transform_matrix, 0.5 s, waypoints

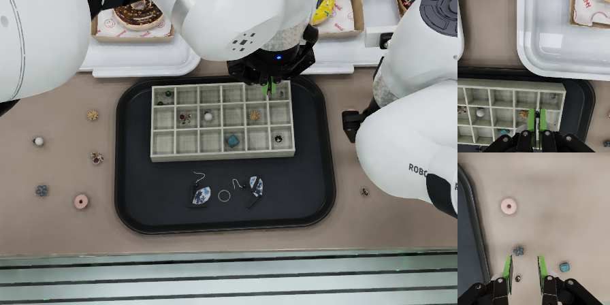R 325 -227 55, -1 -1 -100, -2 -100 1, 36. L 424 -64 65, 0 -1 -100, 12 -99 1, 5. Camera -3 3 866, 37 0 -93, -2 -100 -1
right matrix: 1.000 -0.020 -0.007 0.325 -0.020 -1.000 -0.006 -0.227 -0.007 0.007 -1.000 0.055; gripper: 0.036
left matrix: 0.993 0.120 -0.002 0.424 0.120 -0.993 -0.010 -0.064 -0.004 0.010 -1.000 0.065; gripper: 0.005

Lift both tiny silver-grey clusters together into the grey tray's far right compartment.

right matrix: 1.000 -0.017 -0.006 0.319 -0.017 -1.000 -0.001 -0.234 -0.006 0.001 -1.000 0.044
left matrix: 0.994 0.110 0.000 0.436 0.110 -0.994 -0.004 -0.075 -0.001 0.004 -1.000 0.048; gripper: 0.004
